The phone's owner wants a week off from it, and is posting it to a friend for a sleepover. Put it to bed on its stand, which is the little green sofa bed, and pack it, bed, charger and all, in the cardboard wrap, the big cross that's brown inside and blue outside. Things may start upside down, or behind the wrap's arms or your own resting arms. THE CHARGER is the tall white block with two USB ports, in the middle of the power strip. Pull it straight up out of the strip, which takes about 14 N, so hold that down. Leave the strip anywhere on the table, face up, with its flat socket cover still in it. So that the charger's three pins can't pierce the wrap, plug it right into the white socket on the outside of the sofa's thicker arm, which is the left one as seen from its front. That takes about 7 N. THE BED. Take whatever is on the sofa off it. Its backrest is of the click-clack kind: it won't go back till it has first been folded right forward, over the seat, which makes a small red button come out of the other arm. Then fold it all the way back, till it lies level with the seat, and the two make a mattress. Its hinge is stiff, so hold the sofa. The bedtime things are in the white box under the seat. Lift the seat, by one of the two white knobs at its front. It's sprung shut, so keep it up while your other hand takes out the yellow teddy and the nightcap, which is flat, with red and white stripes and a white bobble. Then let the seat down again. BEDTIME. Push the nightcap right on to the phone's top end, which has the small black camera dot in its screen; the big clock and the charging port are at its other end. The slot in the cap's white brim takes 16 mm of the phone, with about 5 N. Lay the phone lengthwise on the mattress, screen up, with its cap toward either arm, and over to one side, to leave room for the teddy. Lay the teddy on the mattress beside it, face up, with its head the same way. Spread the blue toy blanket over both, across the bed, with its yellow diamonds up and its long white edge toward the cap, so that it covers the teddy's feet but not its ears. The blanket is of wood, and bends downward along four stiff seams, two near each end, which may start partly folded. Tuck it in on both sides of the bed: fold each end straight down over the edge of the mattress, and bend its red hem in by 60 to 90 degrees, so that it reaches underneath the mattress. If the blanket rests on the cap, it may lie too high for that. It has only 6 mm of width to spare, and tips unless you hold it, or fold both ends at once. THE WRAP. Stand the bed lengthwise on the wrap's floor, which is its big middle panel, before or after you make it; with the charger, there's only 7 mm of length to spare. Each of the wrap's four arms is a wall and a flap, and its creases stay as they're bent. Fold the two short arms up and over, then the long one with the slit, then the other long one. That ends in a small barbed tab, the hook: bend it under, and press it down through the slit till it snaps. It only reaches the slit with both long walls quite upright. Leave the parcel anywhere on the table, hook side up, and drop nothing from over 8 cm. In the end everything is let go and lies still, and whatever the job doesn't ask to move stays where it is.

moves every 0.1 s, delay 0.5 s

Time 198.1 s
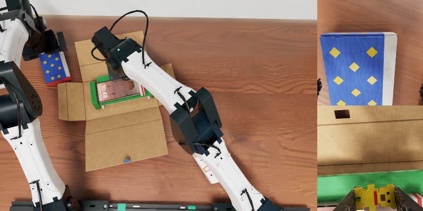C567 R473671356491592539597500523039 L403672377490594534595499530102

L492506496499495501500
L492506496499495501500
L492506496498495501500
L492506496498495501500
L492506496499495501500
L492507496499495501500
L492507496498495501500
L492507495498495501500
L492507496498495501500
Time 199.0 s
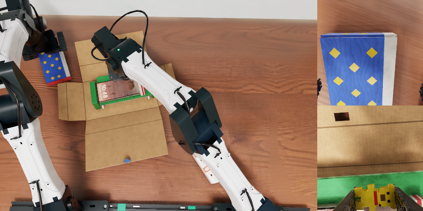C567 R472671357491592539597500522039 L403672377490594534595499530102

L492507496498495501500
R501504502 L486510497497493502500
R500507503499501500490 L481512498495492502500
R500507503 L481512497495492502500
R500510502498500499490 L484513498497493502500
R500508500 L488512498498494502500
R500506500 L491511499498495502500
R499505500 L492511499499495502500
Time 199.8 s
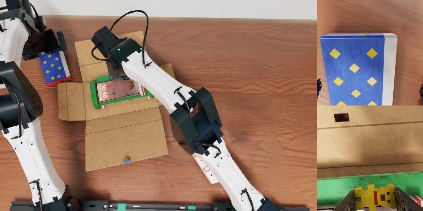C567 R473671357491591539598500522039 L402672378490594532595500531102

R500505500 L493512498498496502500
R501506499 L494513497498496501500
R501506499499500499490 L496516497497497501500
R500505499 L496516497498497501500
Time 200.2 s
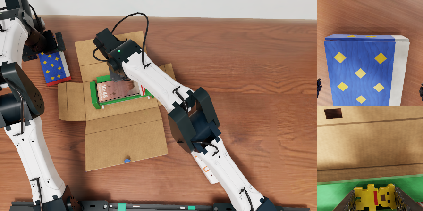C567 R473674358492592538598499521039 L401674378490595530595500533102

R500505499 L496513498498497501500
R500505499 L496511497498497501500
R500503499 L497511495497497501500
R500503499 L497511495497497501500
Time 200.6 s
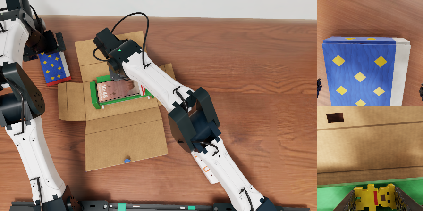C567 R473674359492592539598500521039 L401676379490595530595500533102

R500503499 L497510495497497501500
R499502499 L496510495497497501500
R500503499 L497510495497497501500
R500502499 L497510496498497501500
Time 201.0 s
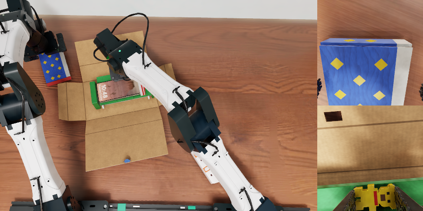C567 R473675359492592539598499521039 L400677379489595531595500533102

R500502499 L496510496498497501500
R499502499 L497510496498497501500
R499503499 L496510495498497501500
R500502499 L497510495497497501500
R500502499 L497510495497497500500
R499502499 L497510495497497501500
R499502499 L496509496498497501500
R499502499 L496508496498497501500
R499502499 L496508496498497501500
R499502499 L496508496498497501500
R499502499 L496508496498497501500
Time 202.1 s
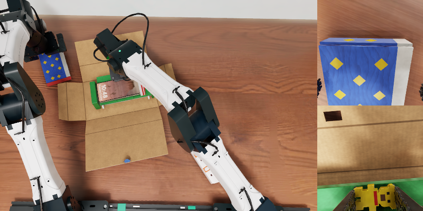C567 R473675359492592539598499521039 L400677379490595530595500533102

L497508496498497501500
L497508496498497501500
L497508496498497501500
L497508496498497501500
L497508496498498501500
L497508496498498500500
L497508496498498500500
L495508498499497501500
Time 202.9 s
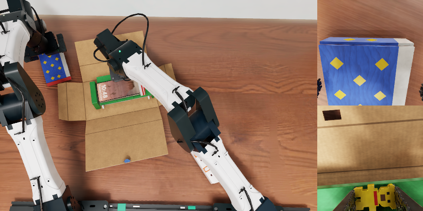C567 R473675359492592539598499521039 L400677379489595530594500533102

L493508500499496502500
L493509500499496502500
L493509500499497501500
L494506501
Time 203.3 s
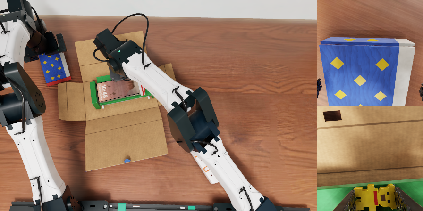C567 R473675359492592539598499521039 L400677379489595530594500533102

L495503502
L496503502500498501500
L496505500499499500500
L497504500
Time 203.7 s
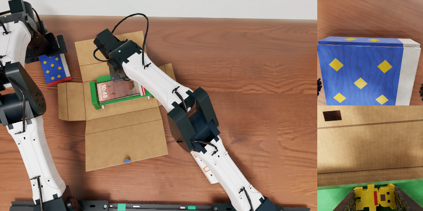C567 R473675359492592539598499521039 L400680379489595529594501534102

L497503499
L497501500
L497500500
L497500500
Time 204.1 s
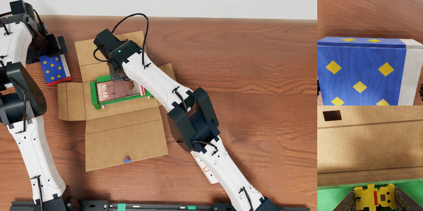C567 R473675359492592539598499521039 L400681379489595529594501534102

L497500500
L497500499
L497501499
L497501499
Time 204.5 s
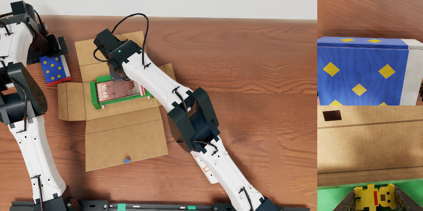C567 R473675359492592539598499521039 L400681379489595528594501534102

L497501499
L497501499
L497501499
L497501499
L497501499
L497501499
L497501499
L497501499
L497500499
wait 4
R500500500500500500514 L499500500500500500475
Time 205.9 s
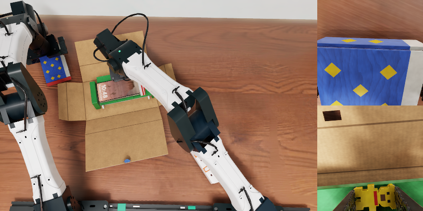C567 R473675359493592539598499521039 L399682379489595528594501534102

R500500500500500500508 L500500500500500500475
R500500500500500500505 L500500500500500500486
L500499500500500500486
L500499500500500500486
L500500500
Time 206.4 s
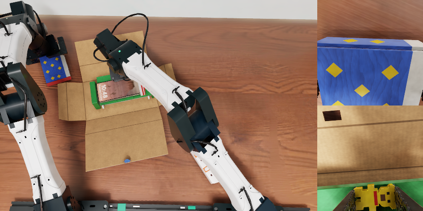C567 R473675359493592539598499521042 L399682379489595528594501534092

hold
hold
hold
R498485498501500501500
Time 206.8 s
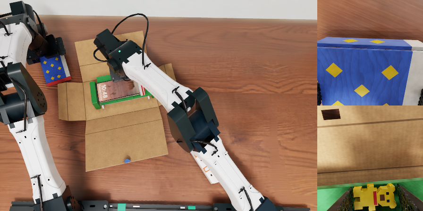C567 R473675358493592538598499521048 L399682379489595528594501534091

R497471495502500502500
R500467493502498506500 L499490499502500501490
R502463492503497509500 L499481498504500502490
R503458488503494516500 L499473497507500502490
R502454487504492521500 L498464496508501502490
R504457487503490523472 L500456495509502502490
R505462486502488523472 L502450495510503501490
R502468484503486523487 L511450487507505498490
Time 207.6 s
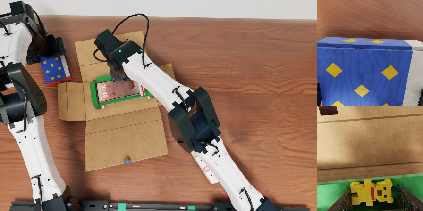C567 R474675357493593537598499521048 L399682379489595528594501534091

R499471481503485522500 L518454480505507496490
R497471479504484522500 L524459476503509493490
R496470479506483522500 L528464473501510491490
R496470480507482522500 L531467474501511491490
